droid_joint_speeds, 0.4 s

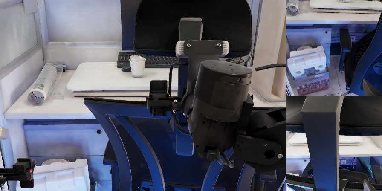R joints 81 59 38 31 80 -9, 209 -99 319, 100 1 0, 1 -100 1, 87. L joints 1 4 2 -10 10 -3, 237 277 129, 96 -16 -22, -14 -99 10, 88. Camera -321 -18 510, 93 2 -37, 2 -100 0

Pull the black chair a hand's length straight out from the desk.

[0.03, -0.03, -0.01, 0.01, 0.03, -0.03, 0.00, 0.00, 0.00, 0.00, 0.00, 0.00, 0.00, 0.00]
